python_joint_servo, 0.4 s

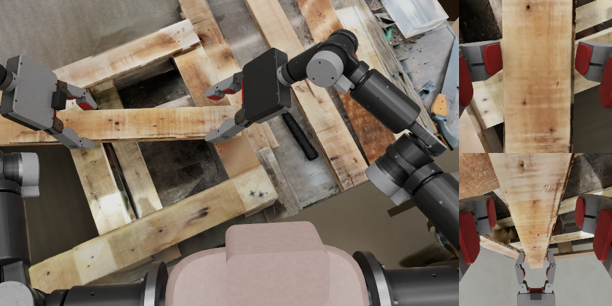R joints -21 114 -136 40 62 -73 -41, 468 82 196, 0 64 -77, -100 4 3, 106. L joints -165 -72 120 -37 -56 105 82, 476 418 160, -1 -35 -94, -100 5 -1, 83. Camera 34 49 1213, 31 -1 -95, -5 -100 -1
right.servo_j([-0.365, 1.985, -2.380, 0.694, 1.083, -1.269, -0.709])
right.gripper.move(0.106)
left.servo_j([-2.874, -1.263, 2.095, -0.646, -0.976, 1.832, 1.437])
left.gripper.move(0.083)

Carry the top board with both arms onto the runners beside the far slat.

right.servo_j([-0.324, 1.992, -2.381, 0.623, 1.133, -1.255, -0.763])
left.servo_j([-2.869, -1.261, 2.090, -0.659, -0.982, 1.835, 1.446])
left.gripper.move(0.034)
